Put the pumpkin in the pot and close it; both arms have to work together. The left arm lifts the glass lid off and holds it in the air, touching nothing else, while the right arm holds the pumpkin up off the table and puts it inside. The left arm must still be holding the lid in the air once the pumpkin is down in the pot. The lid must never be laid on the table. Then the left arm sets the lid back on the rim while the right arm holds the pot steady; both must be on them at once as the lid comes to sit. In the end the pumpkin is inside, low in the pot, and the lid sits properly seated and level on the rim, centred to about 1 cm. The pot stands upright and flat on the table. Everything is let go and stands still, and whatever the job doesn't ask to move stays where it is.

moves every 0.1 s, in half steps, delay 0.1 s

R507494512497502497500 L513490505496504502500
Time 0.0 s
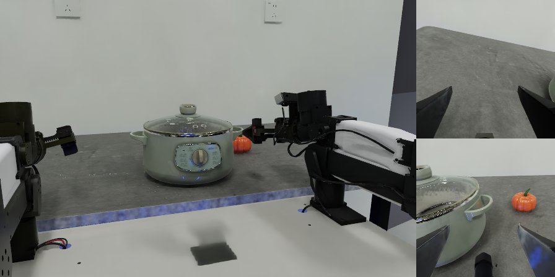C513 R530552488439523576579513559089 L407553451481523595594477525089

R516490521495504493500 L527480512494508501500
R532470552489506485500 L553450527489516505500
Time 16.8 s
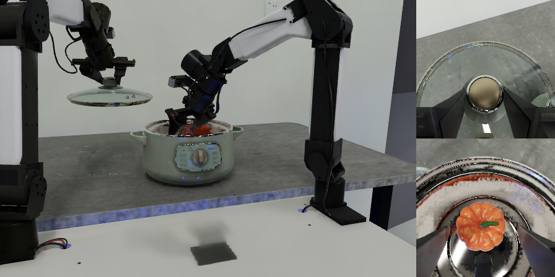C513 R482552496454583533559500581088 L430522517502569572600503495045

R588434466483544536489
R598464485477558552489
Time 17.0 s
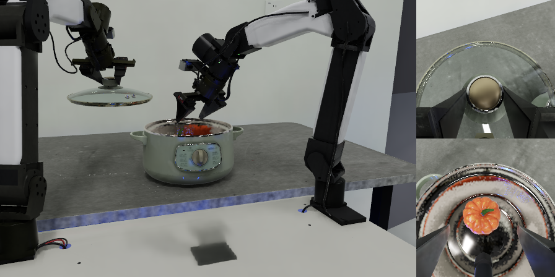C513 R488543492450579535565507576086 L430522517502569572600503495045

R598486500469564564482
R591486508468562571488
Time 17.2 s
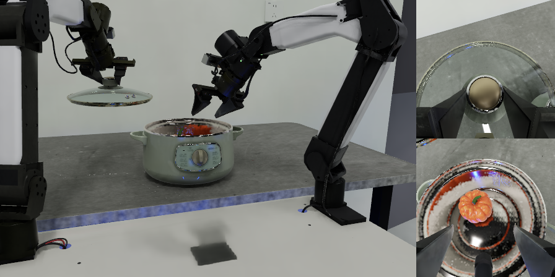C513 R496541491447576538573519566079 L430522517502569572600503495045

R585498504466556576483
R585508500463552580488
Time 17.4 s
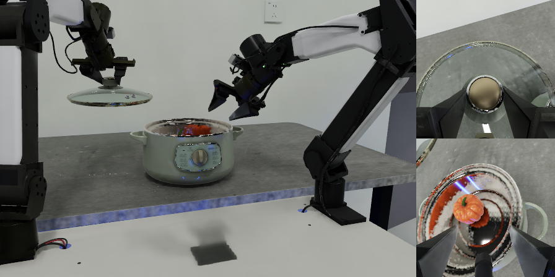C513 R508541492438565545578546542065 L430522517502569572600503495045

R580520497460544579483
R575526495460538579489
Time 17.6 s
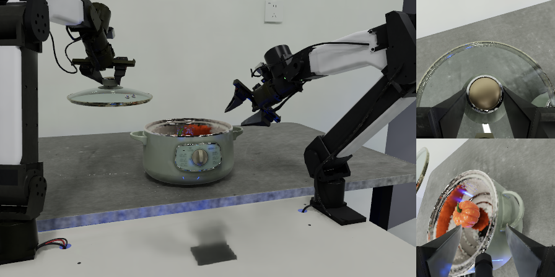C513 R517543492432554549570568521055 L430522517502569572600503495045

R560524491467528569488
R548518490473520558493
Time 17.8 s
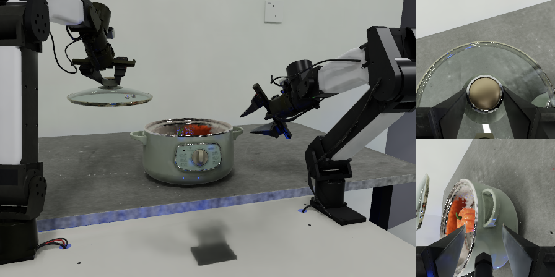C513 R525547492427544553553584503046 L430522517502569572600503495045

R530506493485510540494
R518502496490504526500
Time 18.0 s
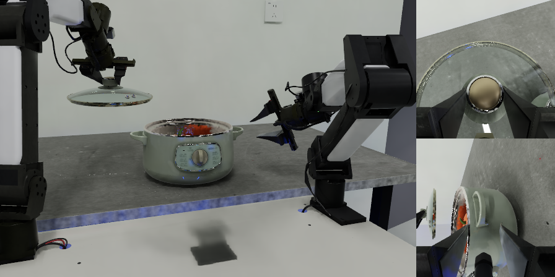C513 R530549492424536554538592492041 L430522517502569572600503495045

R506496499498500514500
R502496499501500506500
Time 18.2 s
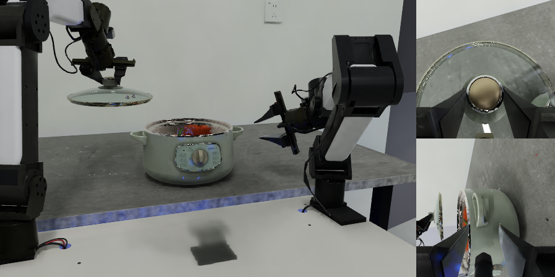C513 R532550491423532555532594489039 L430522517502569572600503495045

R498496501
R500496500
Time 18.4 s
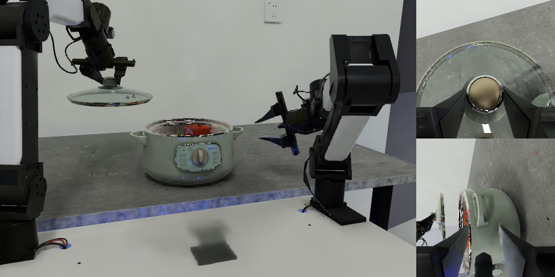C513 R532550491422531554530595489039 L430522517502569572600503495045

R500496500
hold
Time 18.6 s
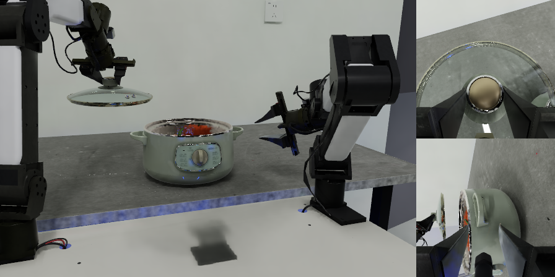C513 R532550491422531555530595489039 L430522517502569572600503495045

hold
hold
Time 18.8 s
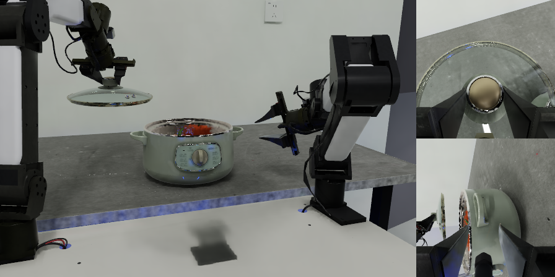C513 R532550491422531555530595489039 L430522517502569572600503495045

R488500507 L517500495499504498490
R478502514 L536500488499510498490
R466508528 L584502472497522497490
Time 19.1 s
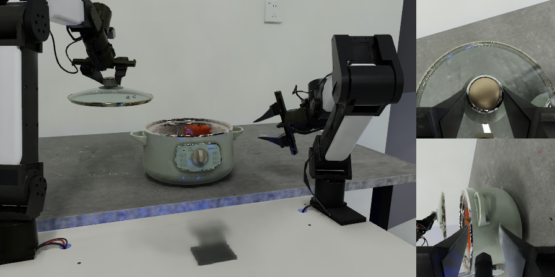C513 R530549492421531554530595490039 L432523516502569572600503494045

R460512538 L620500460497530497490
R462510537 L648502448496538495490
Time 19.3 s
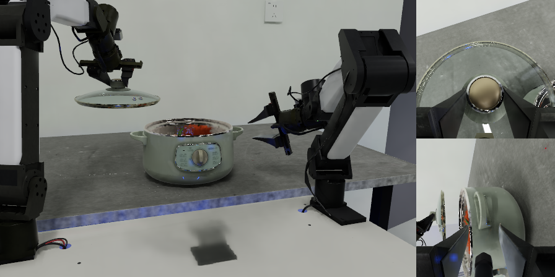C513 R526551494421531553530595489039 L439523514507570571599503487045

R471506533 L654508443496540495490
R482504523 L647516442495538498490
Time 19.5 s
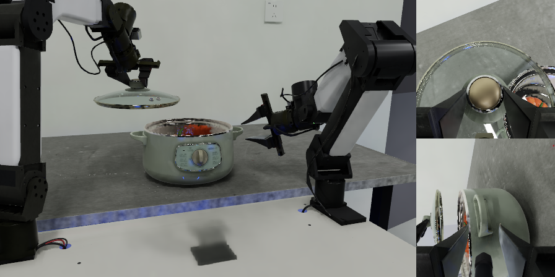C513 R523552497421531553530595489039 L454524509517571569597502474045

R489504516 L641520442495536498490
R495500509 L620520451497532499490
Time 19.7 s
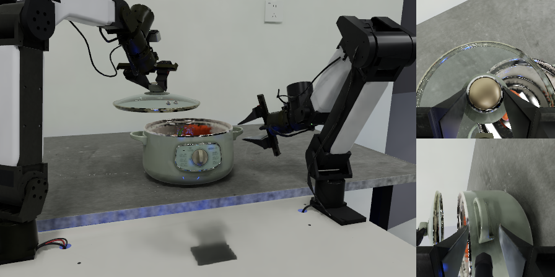C513 R521552498421531554530595489039 L468525504526572565593501462045

R499500507 L602522459497526499490
R502500504500502500462 L565518473497516499490
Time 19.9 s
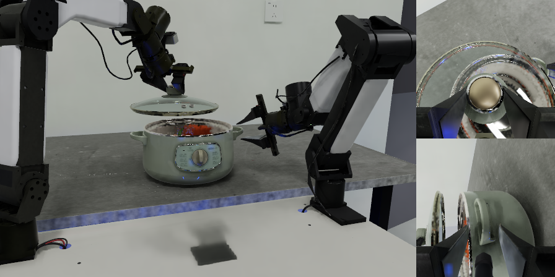C513 R520552499421531554530595490039 L480527499533572561588500453045

R502500504500502500462 L541510484499510498490
R502502504499502498476 L515504495
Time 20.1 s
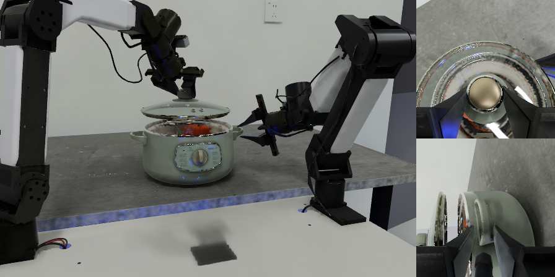C513 R520553499422531554530595489018 L486529496536573559586500448045

R500496504502500499489 L506500499
R500496504502500499489
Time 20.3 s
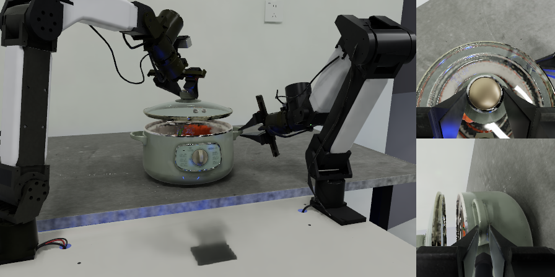C513 R521553499422532554530595489012 L487529496537572559585500448045

R499496503501500502489
R501496502
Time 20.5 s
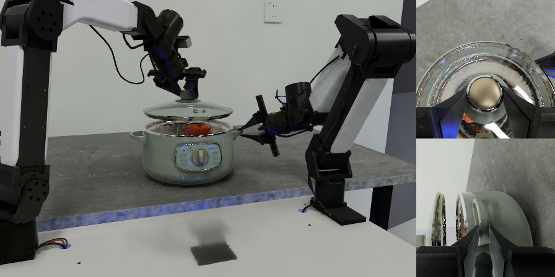C513 R521553499422532554531595489012 L487529496537572559585500447045

R501496502
R499496503
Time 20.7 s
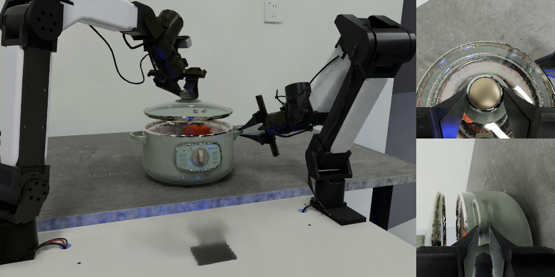C513 R521553499422532554531595489012 L487529496537572559585500448045

hold
hold
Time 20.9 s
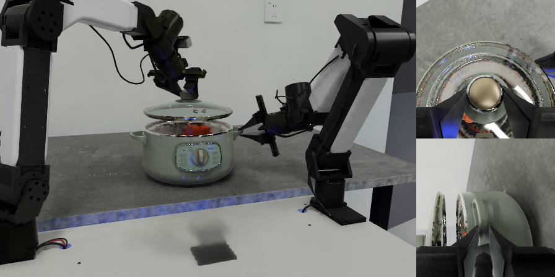C513 R520553499422531554530595489012 L487529496537572559585499448045

hold
hold
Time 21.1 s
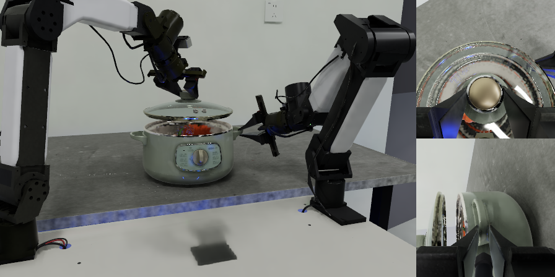C513 R520553499422531554530595489012 L487529496537572559585499448045

hold
L499512498
L498524496
L500536496
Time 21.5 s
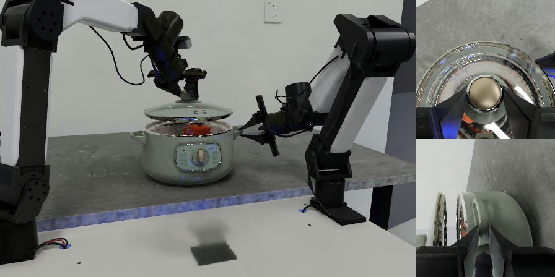C513 R520553499422531554530595489012 L487531496537572559585499448045

L500534496
L501524497
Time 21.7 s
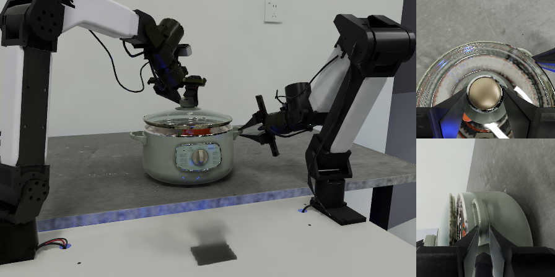C513 R520553499422531554530595489012 L487535495536573558585499448045

L502516499
L502506499
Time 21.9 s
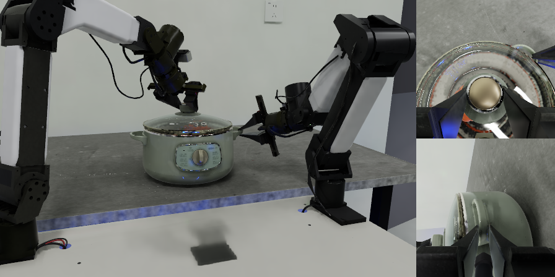C513 R520553499422531554530595489012 L487538495536573558585499448045

L502504499
hold
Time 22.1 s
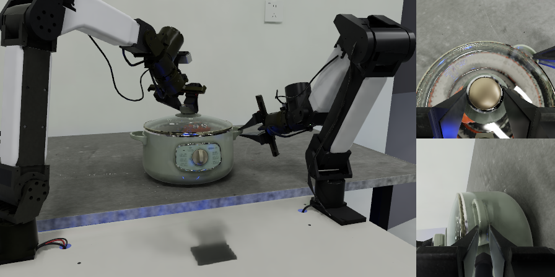C513 R520553499422531554530595489012 L487539496536572559585499448045

L498502496
L500502496
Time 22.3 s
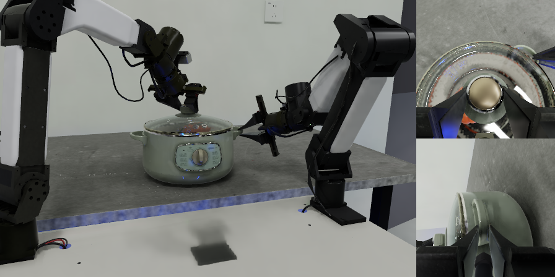C513 R520553499422531554530595489012 L487539496536572559585500448045

L498502496
L500502496
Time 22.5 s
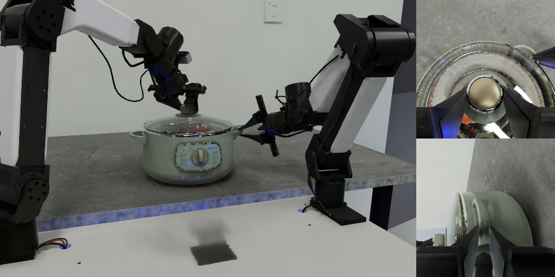C513 R520553499422531554530595489012 L487539496537572559585500448045

L500502496
L500502496
L500502496
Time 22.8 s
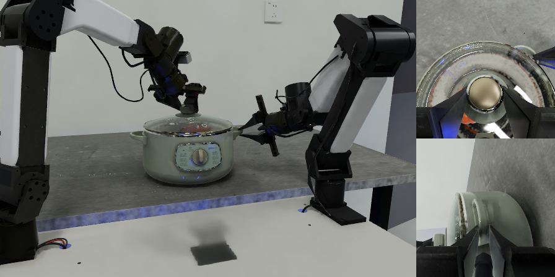C513 R520553499422531554530595489012 L487539496537572559585500448045

L498502496
hold
L499504498
L499508498
L499506498498500501532
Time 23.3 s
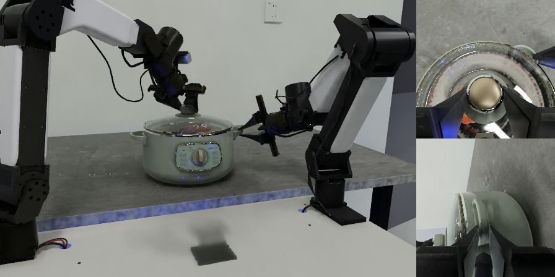C513 R520553499422531554530595489012 L487539496537572559585499448045

L499506498498500501532
L499506498498500501527
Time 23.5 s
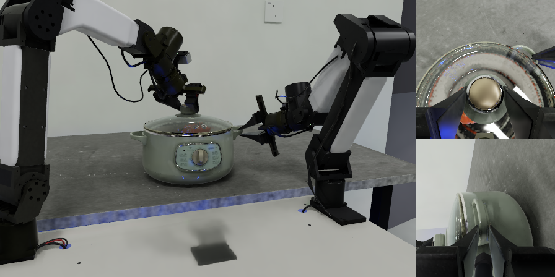C513 R520553499422531554530595489012 L487538496538571560585499447058

L496518495495500504508
L495524493493500505500
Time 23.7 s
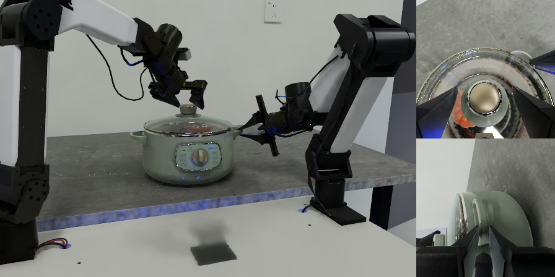C513 R520553499422531554530595489012 L488536496539569561585499447074

L492524492492500506500
L492524492493500505500
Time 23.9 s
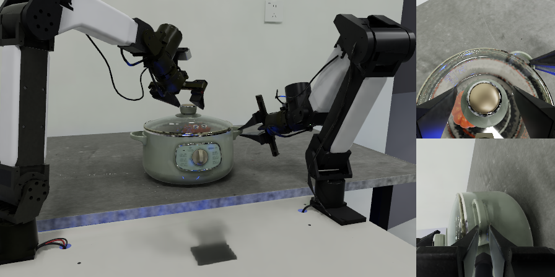C513 R520553499422531554530595489012 L488536496539569561585499447075

R499500498500500500527 L491514491495500504500
R500500500502500499527 L491500491
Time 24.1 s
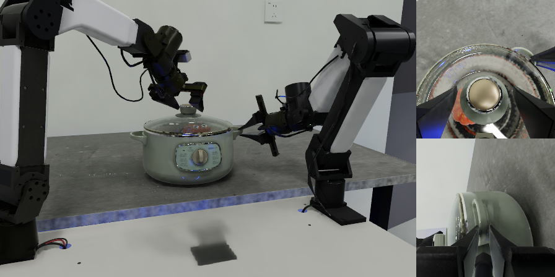C513 R520553499422531554530595489012 L487538496538571560585499447075

R512498493503500497521 L485478480
R524510481497500493500 L480464470
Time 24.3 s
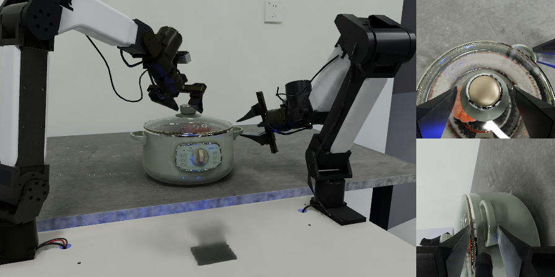C513 R520550500421528555528596491036 L487538494538572559585499447075

R542506462495498493500 L472450458
R556502449493498494500 L467446451
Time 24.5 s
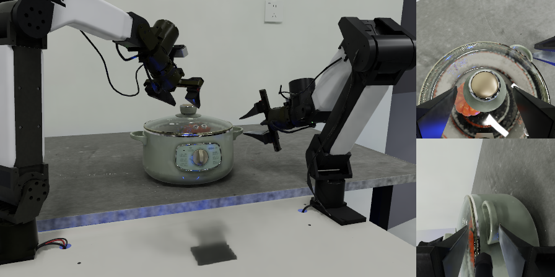C513 R523548499422527556528596493038 L485533491538571559585499447075

R549514448489496494500 L472458458
R533522455488494497500 L480472470
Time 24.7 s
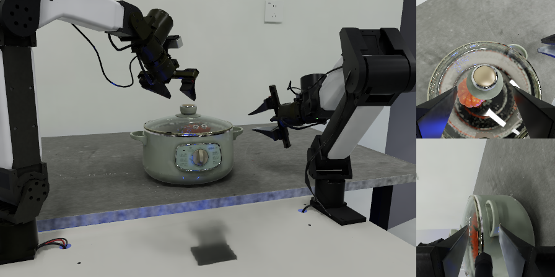C513 R529545496423527558528596494038 L482528487538571559585499447075

R513524470488494497500 L489488485
R502522479490496498500 L495492493
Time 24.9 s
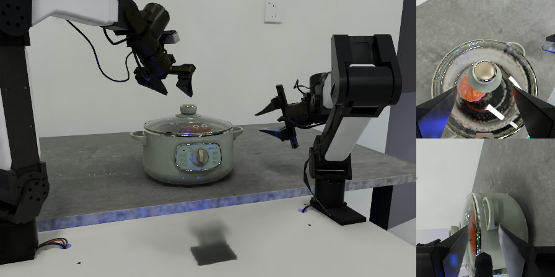C513 R532545493423528557529595492038 L481527485538571559585499447075

R499522487492498497500 L499496498
R498522490493498499500 L497496499
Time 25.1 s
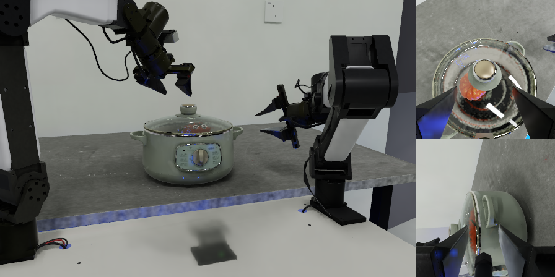C513 R532545492422529556529595492038 L480526484538572559585499447075

R498524490493498499500 L497496499
R498522490493498499500 L497496499
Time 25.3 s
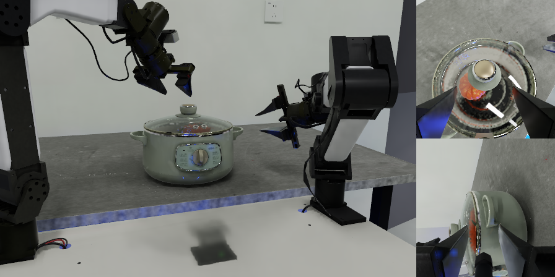C513 R532545492422529556529595492038 L480526484538572559585499447075

R499518492493498499500
R500512496
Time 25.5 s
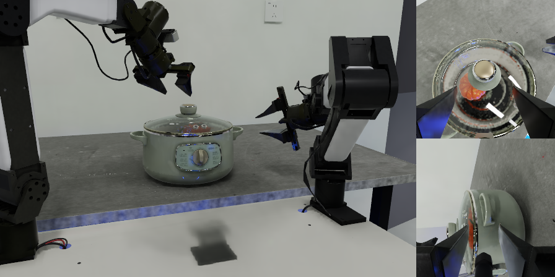C513 R532547491422530555530595490038 L480526484538572559585499447075

R499506498
hold
